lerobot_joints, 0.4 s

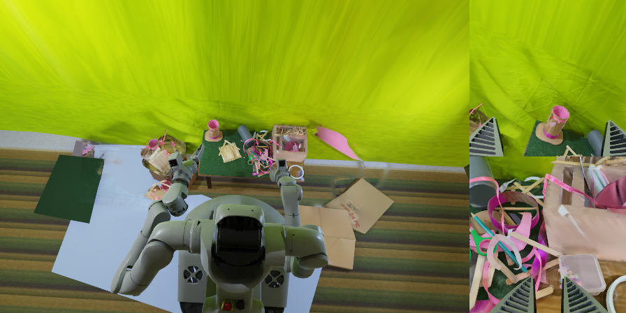R joints -63 -5 -3 -132 0 -76 2, 512 -212 60, 67 3 -74, 10 -99 5, 30. L joints 88 30 -18 -167 -79 37 57, 447 237 337, 92 1 -39, 14 -94 30, 119. Camera -156 17 1366, 49 1 -87, 5 -100 2
{"right_j1.pos": -63.0, "right_j2.pos": -4.7, "right_j3.pos": -3.3, "right_j4.pos": -131.5, "right_j5.pos": -0.2, "right_j6.pos": -76.2, "right_j7.pos": 2.0, "right_grip.pos": 25, "left_j1.pos": 88.2, "left_j2.pos": 29.5, "left_j3.pos": -18.1, "left_j4.pos": -166.9, "left_j5.pos": -78.8, "left_j6.pos": 37.1, "left_j7.pos": 56.5, "left_grip.pos": 99}

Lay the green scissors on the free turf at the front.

{"right_j1.pos": -70.8, "right_j2.pos": 18.6, "right_j3.pos": -18.8, "right_j4.pos": -119.9, "right_j5.pos": -8.8, "right_j6.pos": -51.8, "right_j7.pos": -23.9, "right_grip.pos": 37, "left_j1.pos": 88.2, "left_j2.pos": 29.5, "left_j3.pos": -18.1, "left_j4.pos": -166.9, "left_j5.pos": -78.8, "left_j6.pos": 37.1, "left_j7.pos": 56.5, "left_grip.pos": 99}
